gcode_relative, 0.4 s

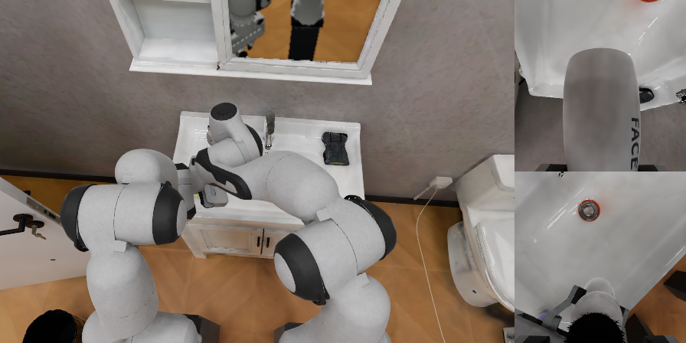R 518 76 241, -1 0 -100, -72 -70 1, 49. L 515 80 149, 32 -90 -31, 94 34 0, 34. Camera 4 -35 1185, 46 2 -89, 7 -100 1

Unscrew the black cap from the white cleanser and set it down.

T1 G91 G1 X0.3 Y-0.4 Z-14.4 A0.3 B0.2 C0.0 S6.5
T2 G91 G1 X0.0 Y0.0 Z0.0 A0.0 B0.0 C0.0 S0.0
